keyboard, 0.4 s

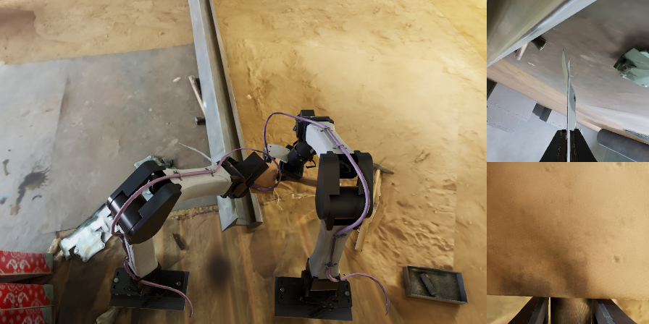R 119 823 462, -38 92 -5, 23 15 96, 25. L -80 814 484, -35 62 70, -63 40 -67, 2. Camera 1023, 0 85 53, 100 0 0

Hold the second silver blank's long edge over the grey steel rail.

R> a1 s1 x25 L> d27 f28 s84 k21 e24 j17 x2
